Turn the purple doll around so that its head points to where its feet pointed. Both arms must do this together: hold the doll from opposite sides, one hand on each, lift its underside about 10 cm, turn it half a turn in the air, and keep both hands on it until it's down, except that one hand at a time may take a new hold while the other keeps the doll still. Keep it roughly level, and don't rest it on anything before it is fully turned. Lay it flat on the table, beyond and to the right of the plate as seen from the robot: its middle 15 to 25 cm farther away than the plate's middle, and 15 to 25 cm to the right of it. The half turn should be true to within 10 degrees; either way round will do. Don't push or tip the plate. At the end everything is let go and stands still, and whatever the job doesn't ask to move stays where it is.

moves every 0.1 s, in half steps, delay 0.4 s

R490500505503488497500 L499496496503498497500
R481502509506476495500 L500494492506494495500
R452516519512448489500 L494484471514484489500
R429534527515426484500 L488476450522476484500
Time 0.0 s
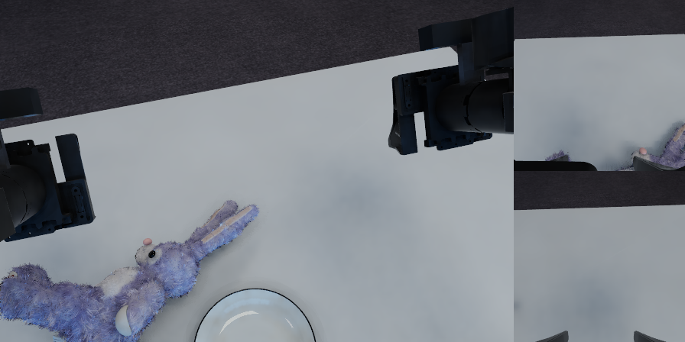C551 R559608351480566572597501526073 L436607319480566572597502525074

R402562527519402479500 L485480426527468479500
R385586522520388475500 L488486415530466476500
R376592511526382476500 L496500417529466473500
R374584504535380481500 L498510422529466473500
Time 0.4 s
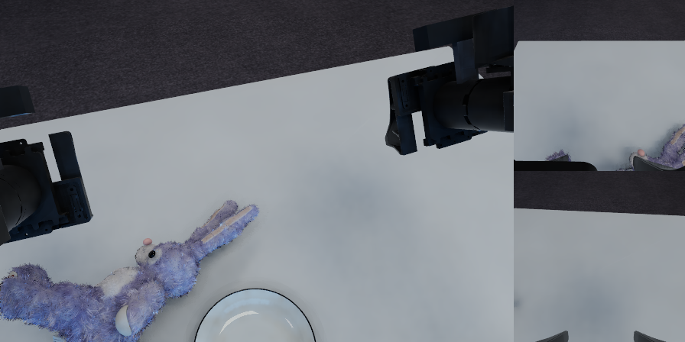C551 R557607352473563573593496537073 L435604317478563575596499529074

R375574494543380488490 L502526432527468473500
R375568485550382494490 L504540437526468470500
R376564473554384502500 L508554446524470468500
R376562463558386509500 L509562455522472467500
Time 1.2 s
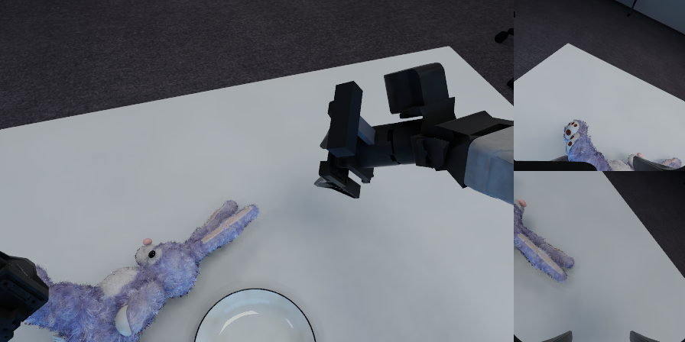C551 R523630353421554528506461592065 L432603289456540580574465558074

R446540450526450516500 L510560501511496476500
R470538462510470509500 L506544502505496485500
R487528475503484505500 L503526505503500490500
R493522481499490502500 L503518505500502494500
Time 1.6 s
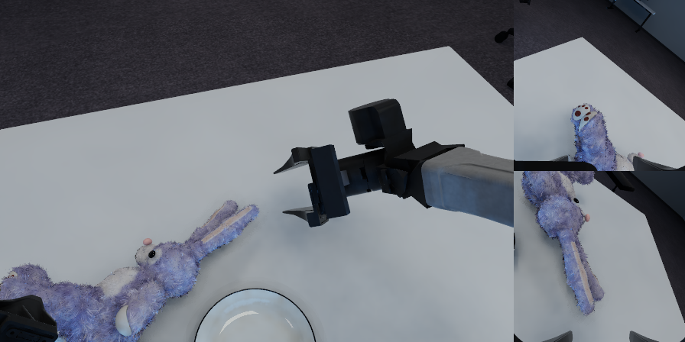C551 R508638345410543500471439574064 L433615284453538580561449561074

R496524480496492501500 L501518504
R498526480494494498500 L503520505497502495500
R498528480494494498500 L501520502497500495500
R498528480492494498500 L501520502497500495500
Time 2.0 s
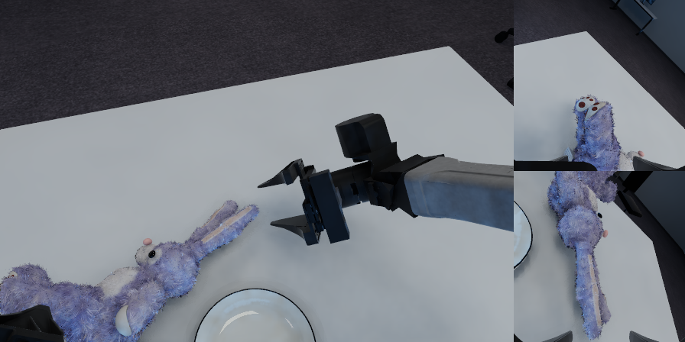C551 R504640343408540494466433566064 L434618284453538580557444560074

R499526483492496498500 L500520500497500495500
R500516487494496498500 L500512500
R500506494 L502506501
hold
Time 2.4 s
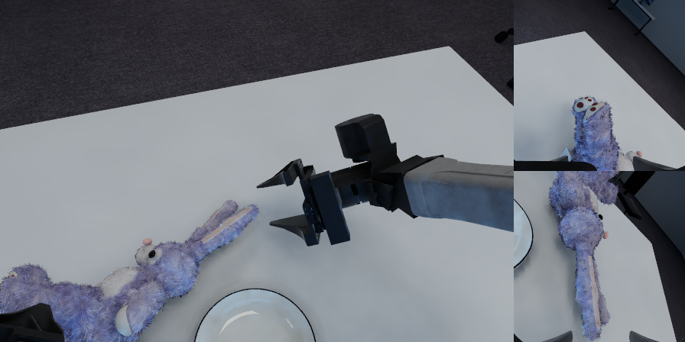C551 R504640342408539493466433565064 L434618284453538580557444560074

hold
hold
R496500499500500500500 L500498508502502499500
R490498497504498499500 L497496518505502497500
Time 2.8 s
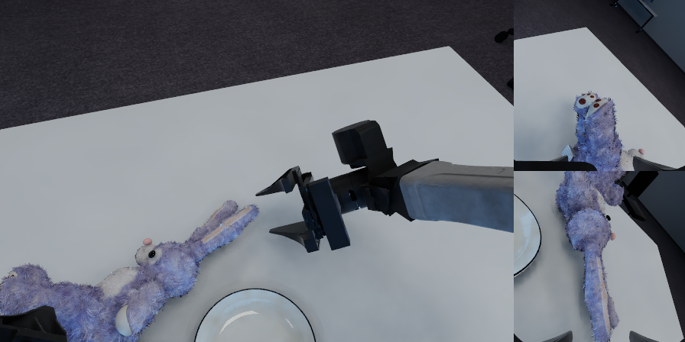C551 R504643340409540490464434566064 L434620284454539580557444560074

R470500489508494500500 L488504534509502492500
R452500486512490502500 L478512546510502488500
R435506487512492502500 L467520553510500488500
R428508495514496502500 L462518556511496493500
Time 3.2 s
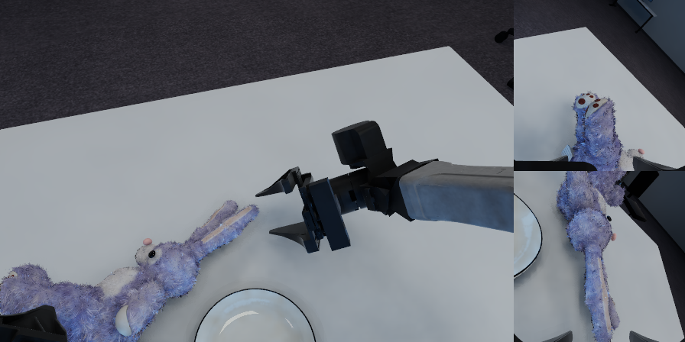C551 R503643340409540489464434566064 L434620284455539580557443560074

R429508506512502502500 L464514558511496499500
R433506515510506503500 L466508559511496503500
R441502522510510503500 L469508553507498504500
R447500524507510504500 L472508546505498506500
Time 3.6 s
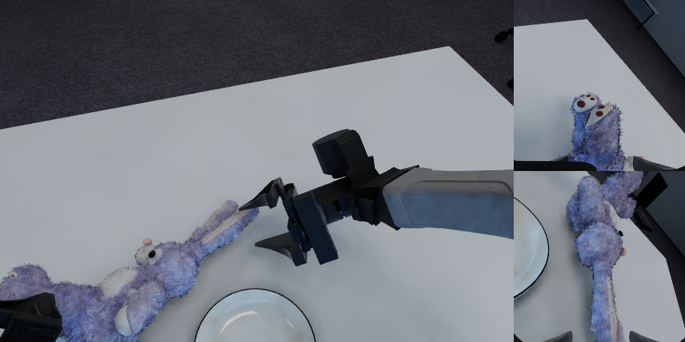C551 R496645334410540482458433562064 L430625290458542581552438559074

R460494521507508504500 L481508530501498502500
R473490521505508504500 L489506516
R485484523507508504500 L494500507
R489482524507508504500 L495500503
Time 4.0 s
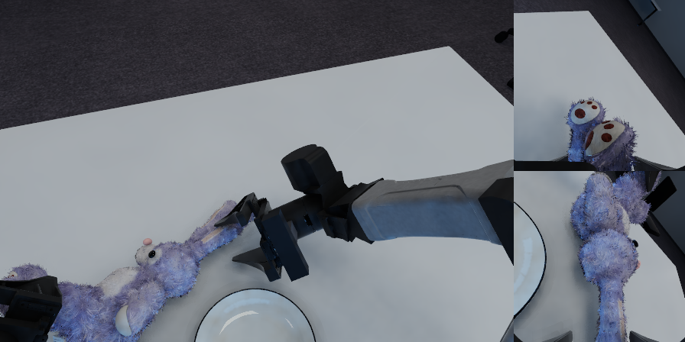C551 R486651330411541479455434560064 L427631299460544581549436559074

R491484524508508502500 L497498503
R491484522506508502500 L496496501
R491484522506508502500 L496498501
R491484522505508504500
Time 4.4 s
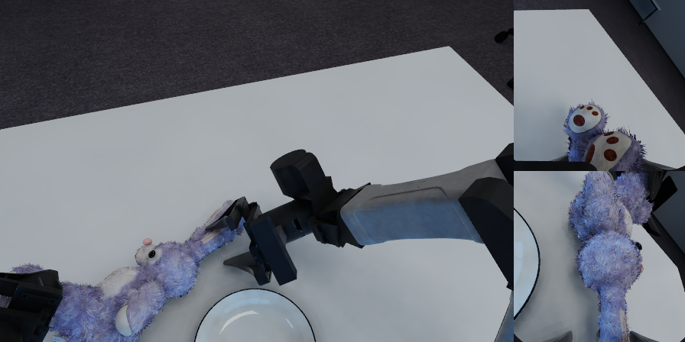C551 R483652330411541479455433559064 L426633301460543581550436559074

R492486519503506503460 L498500499498498501460
R494490513503504503460 L498500499498498499460
R498496508502502501460 L500500500498500499460
R499500502500500500471 L499502498496500499460
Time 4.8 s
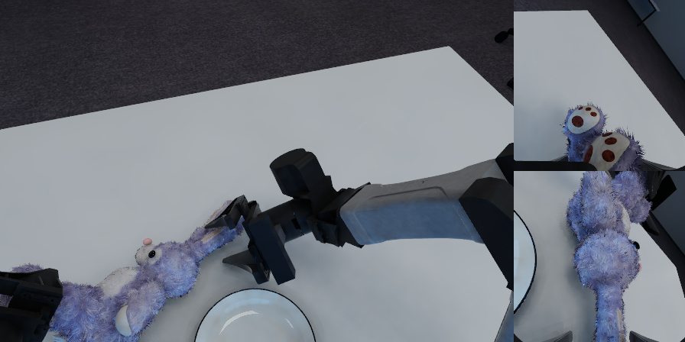C551 R482651331411541481456432559064 L426633302460542581550436558074

R499498502500500500476 L501502498496500499460
R499498502500500500476 L501502498498500499460
R499498502500500500476
hold
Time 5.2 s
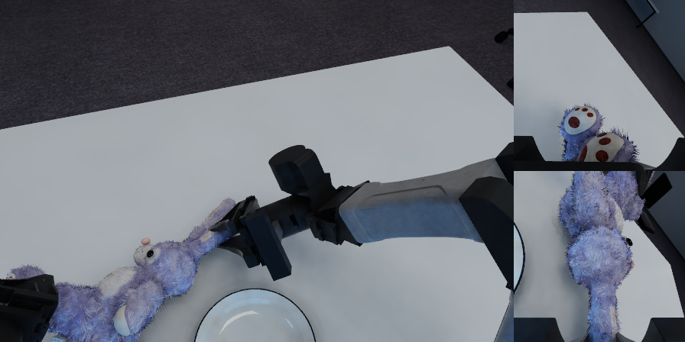C551 R482650333410541483457432559024 L425633302459542581550436558045

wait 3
R502496501501500502490 L502502494496500499490
R502492501 L502502492
R507478498505500506490 L508486488498498501490
R512464495506500508490 L515470484499498504490
R522434496508502509490 L524432490504500507490
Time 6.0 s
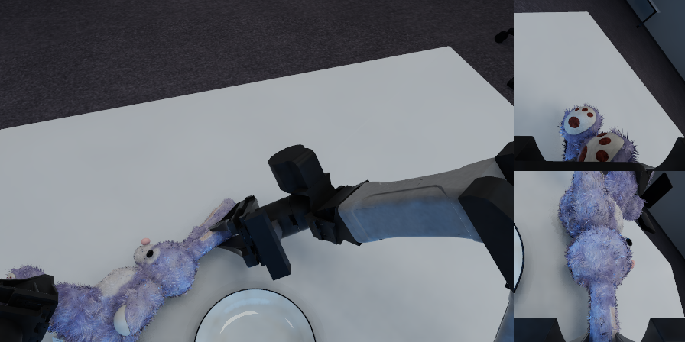C551 R482650333410541482457432559024 L425632302459542581550436558044

R533406502508508507490 L531400501507504511490
R548384512511520505490 L538376528512520510490
R559380520510532503490 L541372550514532508490
R571406519506552502490 L544400576513550506490
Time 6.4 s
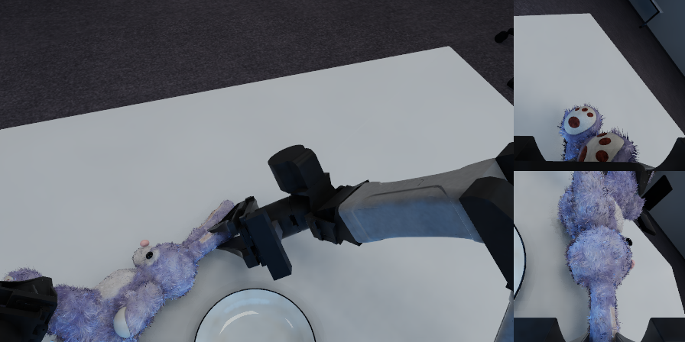C551 R482648331410540481457432560024 L426629300457543580550438560044

R584436519502566501490 L551424593511562505490
R594474507496578499490 L557464603507572504490
R596490506498584501490 L560480606507574504490
R594492505501588502490 L563484604509574505490
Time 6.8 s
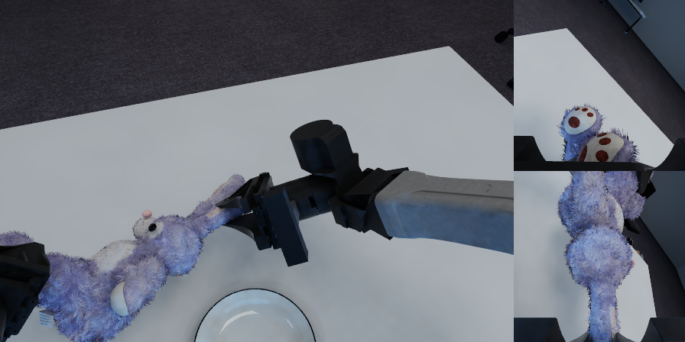C551 R488628334407536494468425558024 L430607307464534587559437550044

R592488507505590504490 L566478606511574505490
R589484508509592505490 L575474606513574506490
R590486506510592503490 L580476603511574503490
R587490503508592502490 L590486596508574500490
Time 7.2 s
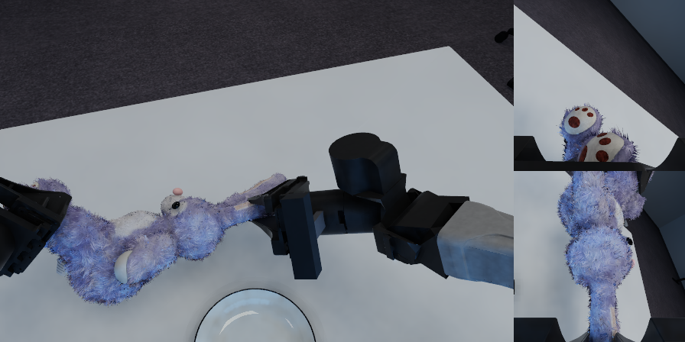C551 R501627330411540523486429569024 L437608324496539592570436531044

R586494499506590502490 L594494591504572499490
R577498494504584501490 L599502582499570498490
R571498492502580501490 L602506577497568497490
R558494494501572498490 L596504569495562496490
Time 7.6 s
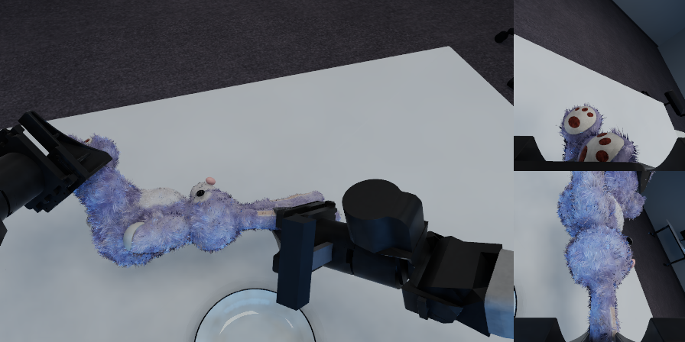C551 R509625326426539555512428568024 L448607343529537588576435502044

R545492495499562498490 L588504562493554496490
R534492498499548498490 L571502549495542496490
R526492497501536498490 L557500538497532497490
R515494498501522498490 L535500523501520498490
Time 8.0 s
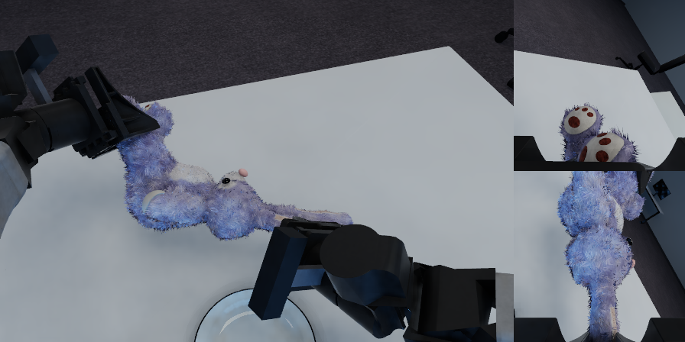C551 R515625323448540576534428561024 L463607360557538572572435477044

R507492498502512499490 L520498516502512499490
R507494498502506499490 L510498509502506499490
R508494500 L508496507
R508494500 L508498507
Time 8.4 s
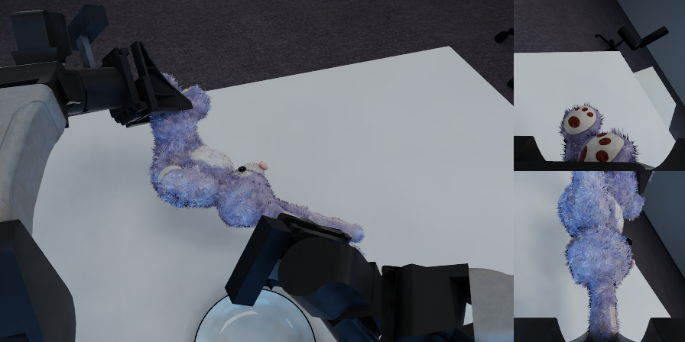C551 R517624322464541584544428554024 L473607369570539560566434465044

R508494500 L507500506
R508494500502502499516 L507498506
R508494500502502499516 L507498506
R508494500502502499516 L507498506
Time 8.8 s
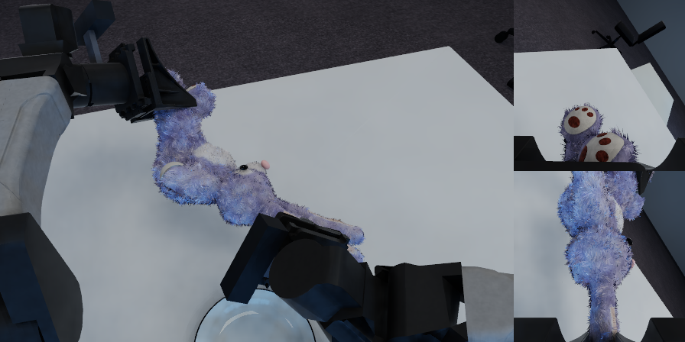C551 R517624322465541584545429554024 L473607369571539559566434464044

R505498497 L503494503
R503500497 L503488503
L503486503506502500490
L501488502506502500490
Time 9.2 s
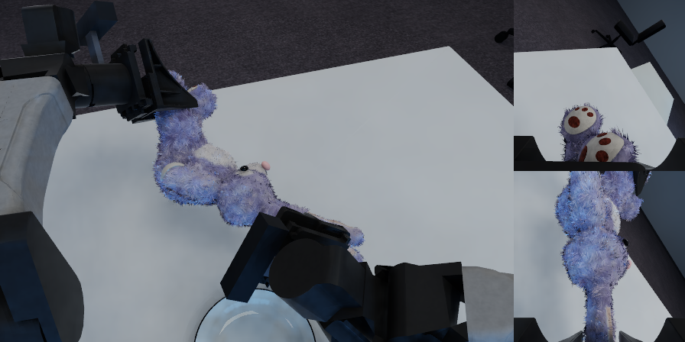C551 R517623323466540585546428552041 L474608370571540558566434464044

R511504493499502498523 L501490502
R519508487497504495523 L499492502
R519500466493506502513 L500494500
R517490451491506510500 L501496498
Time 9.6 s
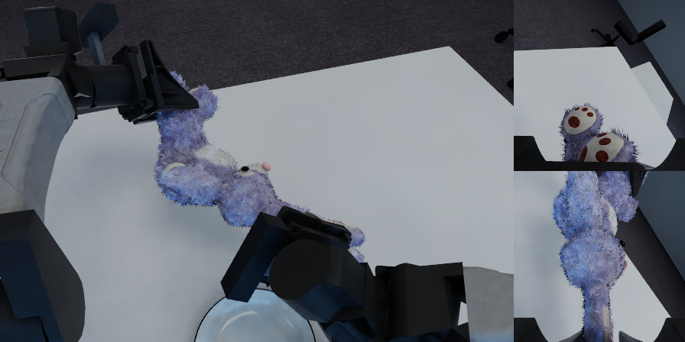C551 R517623322466540585546428552040 L474608370571539558566434464044

R490472455485508537500 L501496498
R466462469478510560500 L501498496
R437452500469514583500 L501498496
R413444520464512600500 L501498496
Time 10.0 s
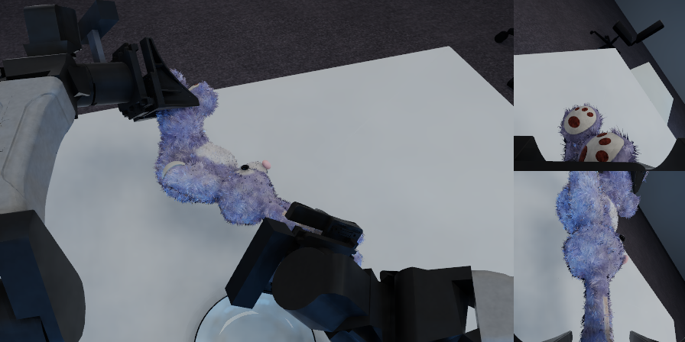C551 R519622319467540585546428552064 L474607371571538559566435462044

R401434539461510609509
R391426549461508616509
R386420553460500618506
R385416555460494618500
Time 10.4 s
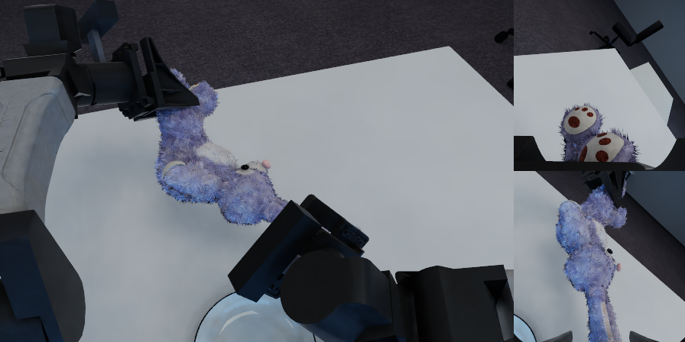C551 R514614315460537584567449554064 L474607371572538559566435462044

R392412561460486618500
R396406563460480620500
R406408562460470618500
R413408560459462617500
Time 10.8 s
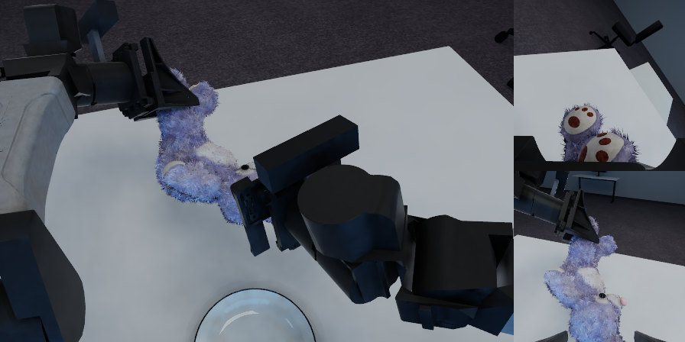C551 R503603325451527583586500550074 L474607370572538558565435462044

R430422560456454610500
R442430560454448605500
R454472570450446591500
R460508576447446578500
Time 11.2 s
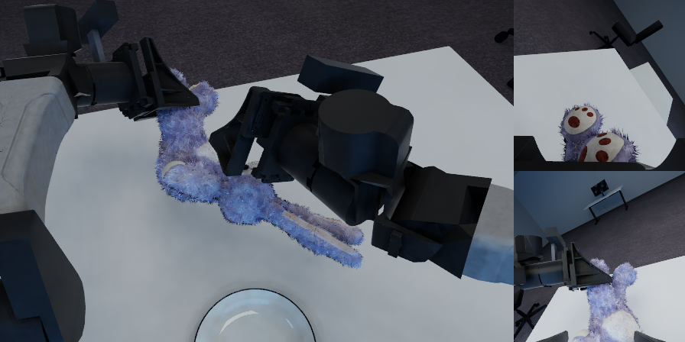C551 R493592339441512579571554545074 L474607370572538558565435462044

R463564581449454558500
R465602581451462539500
R470612566460472523500 L501496498
R474604553470480516500 L499496498
